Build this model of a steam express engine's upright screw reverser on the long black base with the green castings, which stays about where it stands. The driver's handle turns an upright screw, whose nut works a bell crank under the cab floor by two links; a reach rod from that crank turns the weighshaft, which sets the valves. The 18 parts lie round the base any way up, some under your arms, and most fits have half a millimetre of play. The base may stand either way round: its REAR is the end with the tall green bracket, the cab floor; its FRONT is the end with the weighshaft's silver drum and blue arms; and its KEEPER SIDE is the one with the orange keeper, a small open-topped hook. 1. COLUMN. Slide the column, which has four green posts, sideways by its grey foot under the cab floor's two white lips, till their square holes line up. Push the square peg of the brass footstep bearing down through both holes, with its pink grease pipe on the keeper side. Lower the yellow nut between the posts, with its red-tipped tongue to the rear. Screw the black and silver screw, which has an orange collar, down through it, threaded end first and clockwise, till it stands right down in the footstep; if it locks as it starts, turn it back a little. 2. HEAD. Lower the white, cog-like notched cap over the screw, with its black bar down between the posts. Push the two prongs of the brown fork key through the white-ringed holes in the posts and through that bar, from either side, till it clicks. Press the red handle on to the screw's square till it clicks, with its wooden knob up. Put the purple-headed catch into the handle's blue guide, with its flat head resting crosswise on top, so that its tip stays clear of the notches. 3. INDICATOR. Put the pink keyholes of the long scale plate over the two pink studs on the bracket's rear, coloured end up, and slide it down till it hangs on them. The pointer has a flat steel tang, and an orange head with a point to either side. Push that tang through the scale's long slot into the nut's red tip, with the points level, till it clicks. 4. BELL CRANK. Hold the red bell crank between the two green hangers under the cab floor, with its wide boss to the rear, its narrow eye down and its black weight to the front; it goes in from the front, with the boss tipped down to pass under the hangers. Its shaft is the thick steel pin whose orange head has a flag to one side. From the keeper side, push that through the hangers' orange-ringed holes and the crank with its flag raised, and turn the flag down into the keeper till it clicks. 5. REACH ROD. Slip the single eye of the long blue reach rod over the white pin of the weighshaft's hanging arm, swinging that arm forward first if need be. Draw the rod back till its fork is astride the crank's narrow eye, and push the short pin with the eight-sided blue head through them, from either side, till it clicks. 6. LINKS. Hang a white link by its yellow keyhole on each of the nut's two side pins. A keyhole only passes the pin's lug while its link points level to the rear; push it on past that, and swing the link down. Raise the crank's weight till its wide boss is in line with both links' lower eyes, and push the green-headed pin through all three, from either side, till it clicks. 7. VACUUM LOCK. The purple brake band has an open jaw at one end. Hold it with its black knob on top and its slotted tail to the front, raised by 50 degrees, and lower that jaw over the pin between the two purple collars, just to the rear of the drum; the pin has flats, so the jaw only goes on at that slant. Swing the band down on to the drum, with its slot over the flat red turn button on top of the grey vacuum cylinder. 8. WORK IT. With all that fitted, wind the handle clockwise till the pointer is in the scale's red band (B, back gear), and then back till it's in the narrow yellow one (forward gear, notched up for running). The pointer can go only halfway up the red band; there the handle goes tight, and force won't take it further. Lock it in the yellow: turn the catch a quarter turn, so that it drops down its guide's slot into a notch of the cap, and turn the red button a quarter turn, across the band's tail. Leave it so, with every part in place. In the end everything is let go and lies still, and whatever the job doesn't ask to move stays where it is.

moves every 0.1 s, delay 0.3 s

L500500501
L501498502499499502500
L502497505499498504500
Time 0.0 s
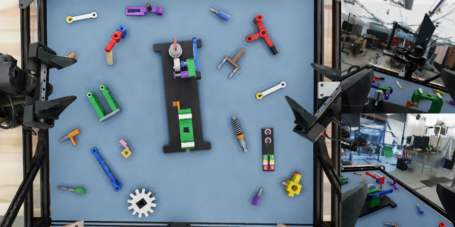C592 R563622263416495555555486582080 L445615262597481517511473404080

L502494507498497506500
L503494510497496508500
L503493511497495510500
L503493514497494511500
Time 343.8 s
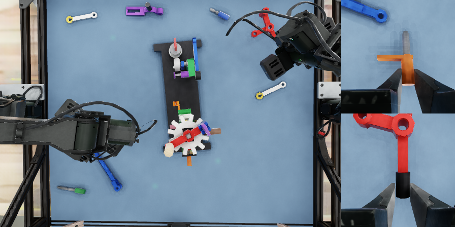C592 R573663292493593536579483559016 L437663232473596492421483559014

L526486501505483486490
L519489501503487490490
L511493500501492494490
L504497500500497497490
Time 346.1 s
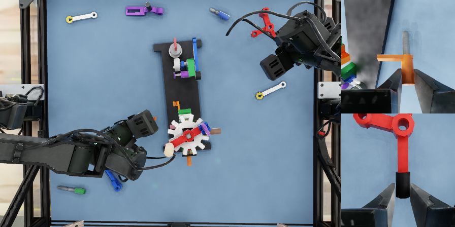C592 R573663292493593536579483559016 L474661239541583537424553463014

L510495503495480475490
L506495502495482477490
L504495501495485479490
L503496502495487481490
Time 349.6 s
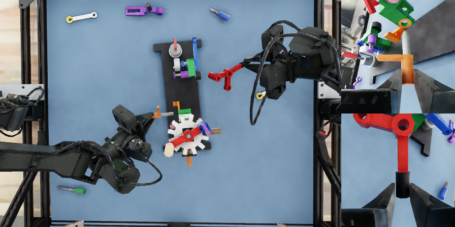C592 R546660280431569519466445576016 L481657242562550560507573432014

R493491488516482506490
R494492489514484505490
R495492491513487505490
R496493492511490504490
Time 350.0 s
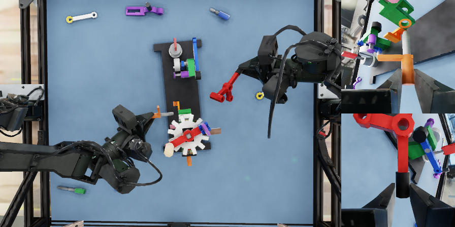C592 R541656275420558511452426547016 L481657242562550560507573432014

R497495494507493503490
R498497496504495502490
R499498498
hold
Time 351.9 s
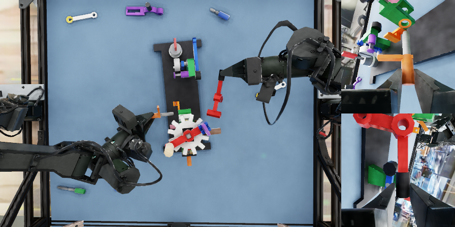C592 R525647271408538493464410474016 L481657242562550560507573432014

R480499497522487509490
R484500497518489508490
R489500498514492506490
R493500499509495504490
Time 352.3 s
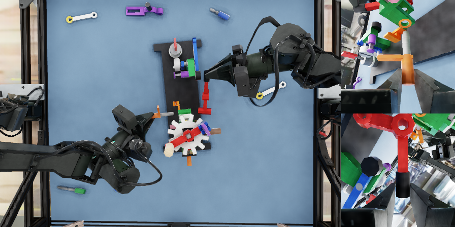C592 R515646269406529483487422439016 L481657242562550560507573432014

R497500500504498502490
hold
hold
hold
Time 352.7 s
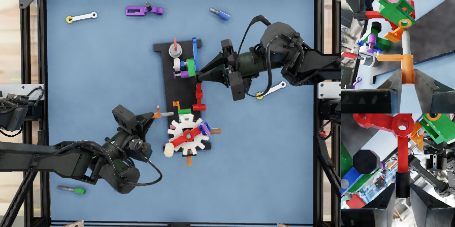C592 R511646269406524478500433426016 L481657242562550560507573432014

hold
R491500499501499501490
R475500496502496504490
R471500494503495504490
R483500496502497503490
R496501499
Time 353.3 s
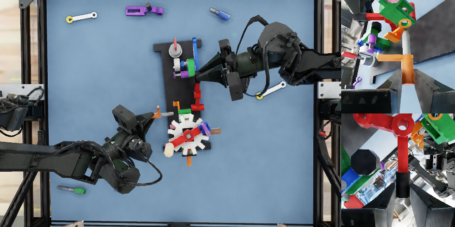C592 R509646268406523477502433426016 L481657242562550560507573432014

hold
hold
hold
hold
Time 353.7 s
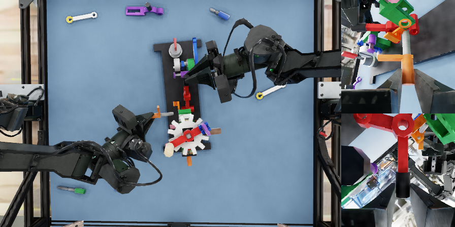C592 R503646267406520474507435424016 L481657242562550560507573432014

hold
R499501499499500499490
R498501498
R498500498498500500490
R498500499
R498500499498500500490
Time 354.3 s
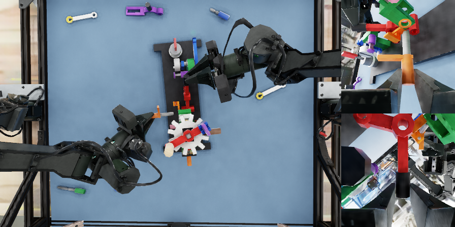C592 R503647267406521474507435425016 L481657242562550560507573432014

R498501499498500500490
R498501499498500500490
hold
R498501499498500500490
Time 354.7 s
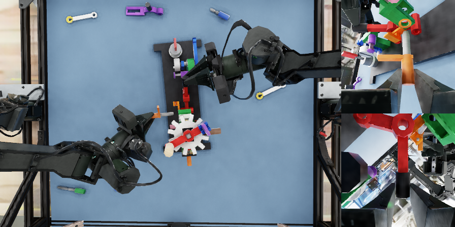C592 R502647266406520473507433426016 L481657242562550560507573432014

R498501498
R498501499497500500490
R498501499
R498501499498500500490
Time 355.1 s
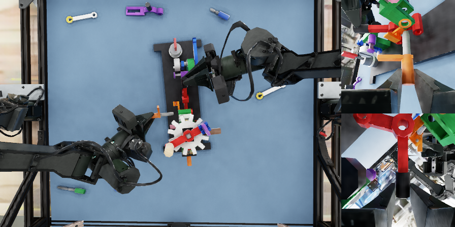C592 R502647265406520472507431428016 L481657242562550560507573432014

R498500499498500500490
R498501499
R499501498498500500490
R499500498
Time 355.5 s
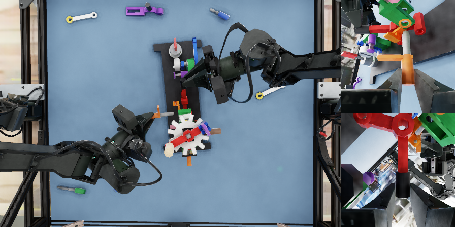C592 R501648265406519472507429430016 L481657242562550560507573432014

R499499499
R500500498
R500500498
R500499498
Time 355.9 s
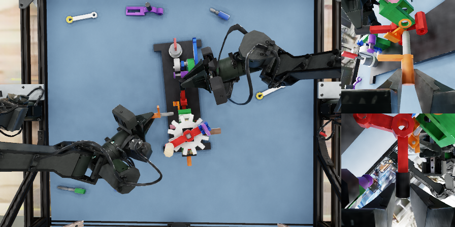C592 R500648264406518471507428431016 L481657242562550560507573432014

R500498498
R500499498
R500500497499500499490
R500499497
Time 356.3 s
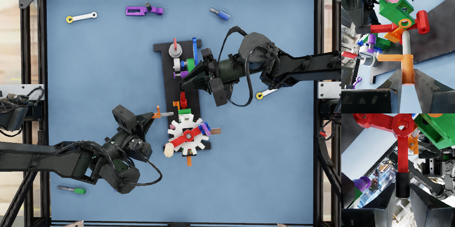C592 R500648263406518471507428431016 L481657242562550560507573432014

hold
R500500499
R500500499
R500499498
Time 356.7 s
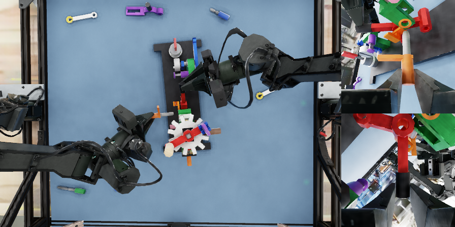C592 R500647262406519471507427432016 L481657242562550560507573432014

R501499498
R501499498
R500499498
R500499497
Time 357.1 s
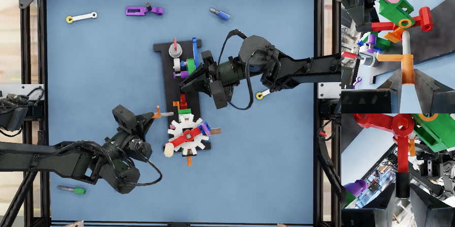C592 R500647261406519471507427432016 L481657242562550560507573432014

hold
R501499498
R500499498
R500499498
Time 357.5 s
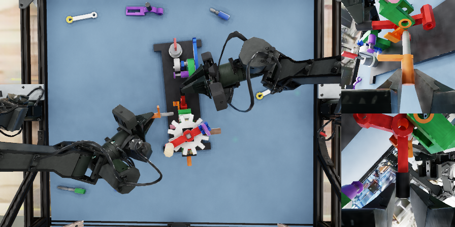C592 R500647260406519471507427432016 L481657242562550560507573432014

R501499498
R501499498
R500500499
R500500498
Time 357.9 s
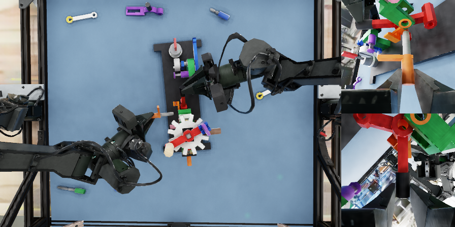C592 R500647260406519471507427432016 L481657242562550560507573432014

R500498497
R501499497
R501499498
R500499498
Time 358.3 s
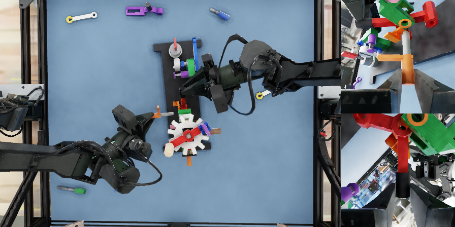C592 R501646259406519471507427432016 L481657242562550560507573432014

R500499498
R500499498
R500499499
R501500498
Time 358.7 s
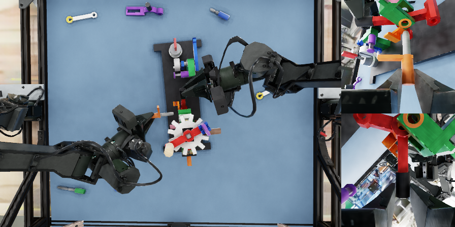C592 R501646258406519471507427431016 L481657242562550560507573432014

R500499498
R500499498
R501498498
R501500498
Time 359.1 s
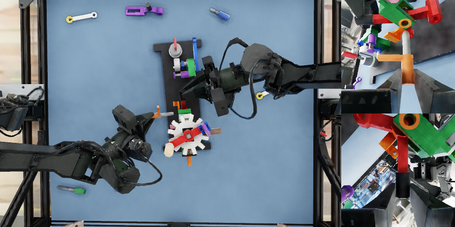C592 R501645257406519471507427431016 L481657242562550560507573432014

hold
hold
hold
hold
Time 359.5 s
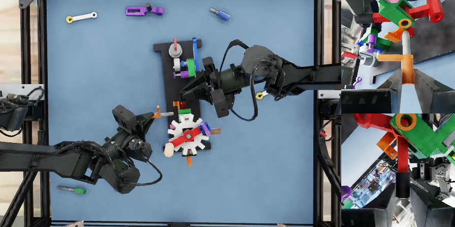C592 R501645256406519471506428431016 L481657242562550560507573432014

hold
R499499499
R499499499499500500490
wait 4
L502500500
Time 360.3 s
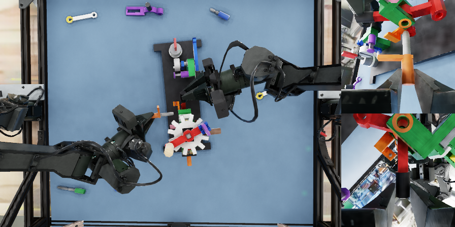C592 R501645256406519471506427432016 L481657242562550560507573432014

L504500500
L505499500
L505499500
L505499500
L505499500
L505500500
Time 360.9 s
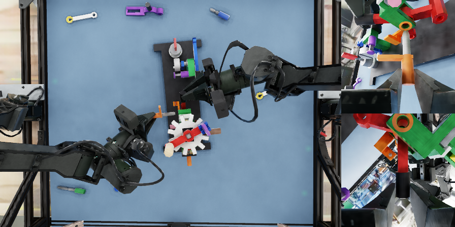C592 R501645256406519471506427432016 L482657242562550560507573432014

L505500501
L505500501
L504501500
L505501500
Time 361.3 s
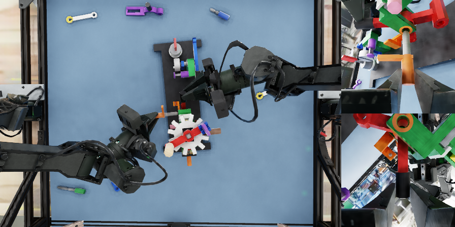C592 R501645256406519471506427432016 L484657242562550560507573432014

L504501501
L505500501
L504500500
L504501501
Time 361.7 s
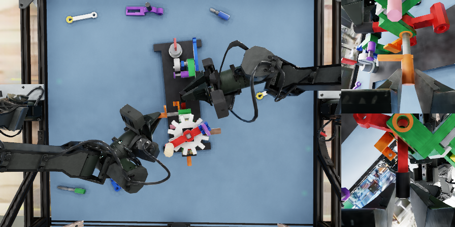C592 R501645256406519471506427432016 L486657242563550560507573432014

L504500501
L505500501
L504500501
L504500500
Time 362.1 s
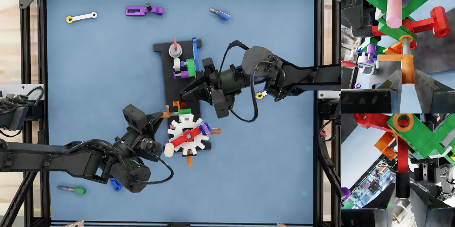C592 R501645256406519471506427432016 L488657242563550560507573432014

L504500501
L505500500
L505500500
L504501501
